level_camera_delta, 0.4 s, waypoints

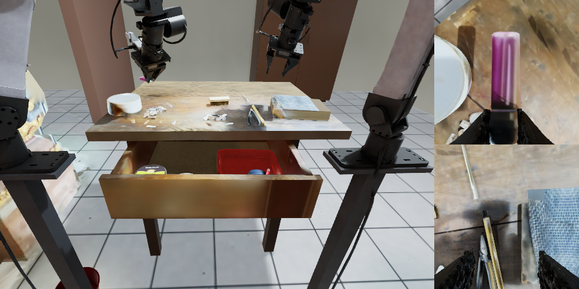R 193 152 745, -13 92 36, 97 19 -14, 50. L -219 185 755, -27 86 43, 71 -12 69, 21. Camera 286, 1 50 87, 100 -2 0

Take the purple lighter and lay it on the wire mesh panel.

R464498488466535512501 L530474490503544504493
